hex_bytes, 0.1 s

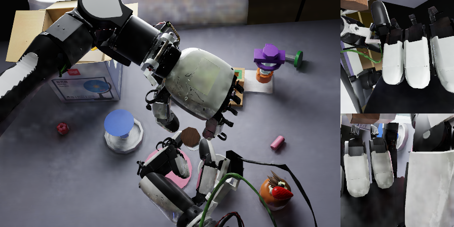R -6 600 264, 26 50 83, 95 0 -30, 26, tips 40 97 68, 43 45 73, 22 73 5, 37 71 -9, 48 71 -25. L -5 550 263, -19 73 -65, 96 -1 -29, 41, tips 44 -105 71, 44 -38 74, 22 -72 11, 34 -72 -3, 47 -70 -18. Camera 712, -7 88 47, 100 8 0

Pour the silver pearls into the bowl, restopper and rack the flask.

800800800800800800CEF8008008008008008008008008008008008008008008008078057D68008008007F3800800800800800800800800800800800800800800800
